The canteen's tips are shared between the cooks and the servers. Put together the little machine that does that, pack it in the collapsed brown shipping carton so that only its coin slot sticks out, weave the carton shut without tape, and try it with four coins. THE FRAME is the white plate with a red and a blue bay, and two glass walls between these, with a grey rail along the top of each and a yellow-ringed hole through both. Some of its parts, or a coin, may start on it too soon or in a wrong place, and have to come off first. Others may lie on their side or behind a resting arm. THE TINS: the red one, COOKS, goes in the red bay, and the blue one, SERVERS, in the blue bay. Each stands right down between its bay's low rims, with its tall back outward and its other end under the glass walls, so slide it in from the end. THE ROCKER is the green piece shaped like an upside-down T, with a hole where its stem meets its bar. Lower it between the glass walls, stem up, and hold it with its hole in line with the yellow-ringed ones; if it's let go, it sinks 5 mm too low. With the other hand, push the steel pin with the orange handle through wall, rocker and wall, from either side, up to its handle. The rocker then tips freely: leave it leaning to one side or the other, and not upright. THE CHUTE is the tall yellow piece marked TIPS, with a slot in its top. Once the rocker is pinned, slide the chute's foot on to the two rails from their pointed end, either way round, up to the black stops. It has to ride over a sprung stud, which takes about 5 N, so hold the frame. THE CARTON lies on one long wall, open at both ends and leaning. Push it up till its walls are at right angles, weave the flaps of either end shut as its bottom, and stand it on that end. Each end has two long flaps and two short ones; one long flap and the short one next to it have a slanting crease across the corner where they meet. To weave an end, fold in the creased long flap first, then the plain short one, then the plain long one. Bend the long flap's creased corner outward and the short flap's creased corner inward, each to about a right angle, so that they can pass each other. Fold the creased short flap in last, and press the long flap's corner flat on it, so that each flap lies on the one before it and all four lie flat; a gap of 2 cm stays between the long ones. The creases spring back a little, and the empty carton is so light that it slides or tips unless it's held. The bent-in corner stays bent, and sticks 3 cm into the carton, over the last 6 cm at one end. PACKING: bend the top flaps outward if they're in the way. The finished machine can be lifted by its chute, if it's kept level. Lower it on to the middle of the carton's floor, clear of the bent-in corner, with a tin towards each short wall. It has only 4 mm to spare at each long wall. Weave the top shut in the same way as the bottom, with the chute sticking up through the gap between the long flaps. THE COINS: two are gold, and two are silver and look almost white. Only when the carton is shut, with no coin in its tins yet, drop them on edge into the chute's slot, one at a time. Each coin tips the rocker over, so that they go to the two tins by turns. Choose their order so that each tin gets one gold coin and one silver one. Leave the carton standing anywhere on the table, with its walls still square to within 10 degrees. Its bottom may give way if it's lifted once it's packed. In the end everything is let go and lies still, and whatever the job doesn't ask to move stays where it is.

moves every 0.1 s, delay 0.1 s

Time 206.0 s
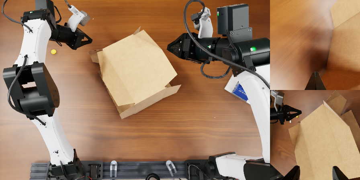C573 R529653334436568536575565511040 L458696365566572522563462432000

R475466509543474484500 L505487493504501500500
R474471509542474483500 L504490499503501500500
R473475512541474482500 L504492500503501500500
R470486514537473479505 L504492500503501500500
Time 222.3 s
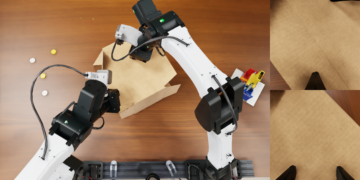C573 R501688349463592515529496596048 L486684310539569561591462485000

R500513493496498499500 L504537511498496504500
R499513493496498499500 L510532515497495505500
R499513493496498499500 L515527516497496505500
R500513493496498499500 L508519512498495505500
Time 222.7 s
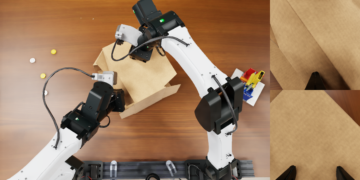C573 R501688349463592515529496596048 L490693313539568562591461485000

R500513493496498499500 L502510509499496504500
R500513493496498499500 L498501508501496502500
R499513493496498499500 L498499508501497502500
R499513493496498499500 L498499508501497502500
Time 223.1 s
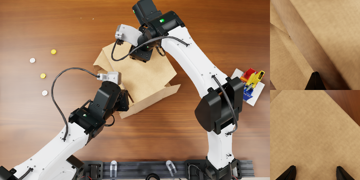C573 R501688349463592515529496596048 L492698314536571560592464488000

R500513493496498499500 L499499508501498502500
R499513493496498499500 L499499508501498502500
R500513493496498499500 L499499508501498502500
R500513493496498499500 L499499508501498502500
R499513493496498499500 L498499508502497502500
R499513493496498499500 L499496508502498501500
R499513493496498499500 L499494507502498501500
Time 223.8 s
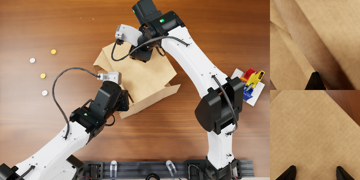C573 R501688349463592515529496596048 L492699314535572560593464489000

R500513493496498499500 L500494507502498500500
R500513493496498499500 L500494507503498500500
R499513493496498499500 L499494507502498500500
R499513493496498499500 L498475505505498499500
R500513493496498499500 L496455504508498497500
R500513493496498499500 L491451494511500497500
R499513493496498499500 L487456486513501497500
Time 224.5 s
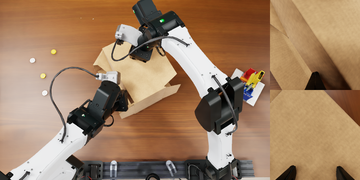C573 R501688349463592515529496596048 L491694313536571561592464488000

R499513493496498499500 L490459480519506499500
R500513493496498499500 L495459480526509501500
R499513493496498499500 L498463480528511503500
R499513493496498499500 L498465483529510504500
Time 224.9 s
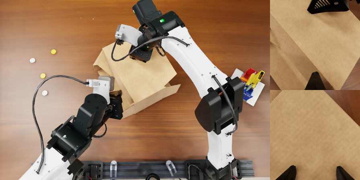C573 R501688349463592515529496596048 L490677307546551573588461472000

R500513493496498499500 L499477481527512511500
R500513493496498499500 L500489478525514517500
R499513493496498499500 L502507475521516525500
R499513493496498499500 L504522473518518532500
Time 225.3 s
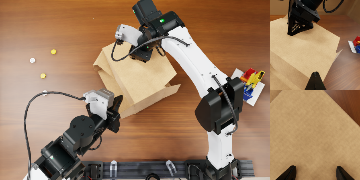C573 R501688349463592515529496596048 L492666299557531576582477448000

R499513493496498499500 L503544477510518538500
R500513493496498499500 L501556483505516541500
R500513493496498499500 L500562486502515542500
R500513493496498499500 L499564485501515542500
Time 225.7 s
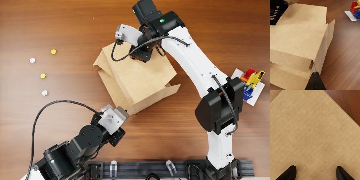C573 R501688349463592515529496596048 L495678290559547566571509430000

R499513493496498499500 L497555488501513536500
R499513493496498499500 L495547492501511531500
R499513493496498499500 L497537503502506521500
R500513493496498499500 L499532510502503514500
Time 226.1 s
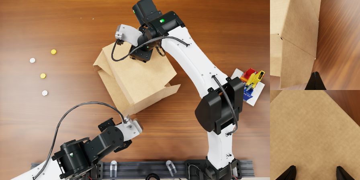C573 R501688349463592515529496596048 L497694285549567556552529420000

R500513493496498499500 L494523520503501509500
R499513493496498499500 L485517525502500507500
R499513493496498499500 L479512529501501505500
R500513493496498499500 L480509528500504504500
